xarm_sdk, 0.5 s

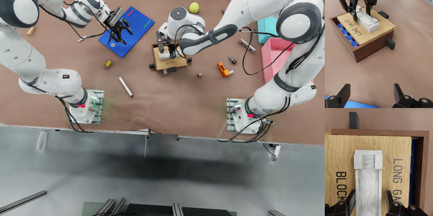R 332 -17 91, 5 4 -100, 97 23 6, 51. L 394 258 126, -27 -62 -73, -92 39 0, 73. Camera -246 9 1035, 22 1 -98, 6 -100 0
right.set_servo_cartesian([331.5, -16.9, 91.1, 176.7, -1.5, 103.3])
right.set_gripper_position(508)
left.set_servo_cartesian([394.0, 258.3, 126.1, 179.6, -42.9, -113.0])
left.set_gripper_position(734)

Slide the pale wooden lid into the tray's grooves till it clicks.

right.set_servo_cartesian([352.9, -7.6, 84.7, 176.9, -1.8, 103.3])
right.set_gripper_position(500)
left.set_servo_cartesian([393.7, 258.6, 126.0, 179.6, -42.9, -113.0])
left.set_gripper_position(739)
